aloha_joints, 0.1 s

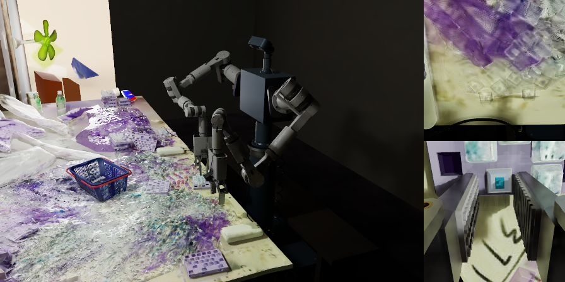R joints -18 99 22 -76 65 89 16, 287 13 29, 0 1 -100, 97 -25 -1, 22. L joints 44 93 -99 -108 -22 149 -29, 371 427 110, -1 -1 -100, 0 -100 1, 81. Camera 848 1679 841, -32 -88 -34, -94 34 0
[0.763, 1.626, -1.720, -1.894, -0.386, 2.608, -0.509, 1.00, -0.317, 1.724, 0.385, -1.335, 1.140, 1.552, 0.276, 0.27]

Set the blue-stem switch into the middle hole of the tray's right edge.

[0.763, 1.630, -1.716, -1.892, -0.384, 2.605, -0.510, 1.00, -0.317, 1.724, 0.385, -1.335, 1.140, 1.552, 0.276, 0.25]
